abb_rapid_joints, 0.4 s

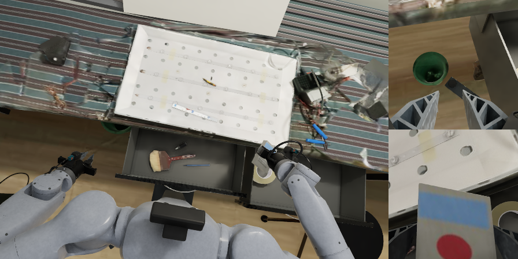R joints -7 20 -13 -135 133 29 -42, 296 -324 74, 41 11 -91, -31 -92 -25, 69. L joints 35 42 29 -136 -64 0 2, 156 371 10, 56 -8 -82, -14 -99 0, 24. Camera 147 26 1015, 19 -5 -98, 18 -98 8
T_ROB_R: MoveAbsJ [-6.7,19.9,-13.5,-134.8,133.1,29.4,-41.9], vmax, fine, tool0;
T_ROB_R: g_MoveTo 68.5;
T_ROB_L: MoveAbsJ [35.2,42.1,29.4,-135.5,-63.8,0.1,1.8], vmax, fine, tool0;
T_ROB_L: g_MoveTo 23.9;

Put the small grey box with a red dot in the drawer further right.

T_ROB_R: MoveAbsJ [-12.3,22.3,-23.4,-127.7,126.7,20.2,-41.5], vmax, fine, tool0;
T_ROB_R: g_MoveTo 27.0;
T_ROB_L: g_MoveTo 24.0;
